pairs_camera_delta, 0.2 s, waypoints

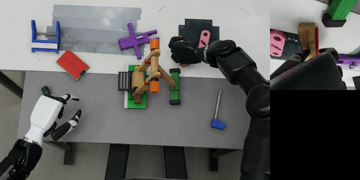R 154 -140 1191, -11 -24 97, -97 22 -6, 15, tips -12 77 195, -5 112 194, -15 81 136, -37 91 130, -58 103 126. L -175 46 1045, 89 -20 40, -14 -97 -18, 26, tips 18 59 193, 27 138 187, 33 95 136, 54 101 128, 77 112 122. Camera 1140, 0 -26 -96

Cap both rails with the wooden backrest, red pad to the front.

R: position x=+2 y=-2 z=-1 rotation rx=+0.0 ry=+0.1 rz=+0.1 grip=-15 | L: position x=+0 y=+0 z=+0 grip=+7 thumb thumb_x=+0 thumb_y=+0 thumb_z=+0 index index_x=+0 index_y=-1 index_z=+0
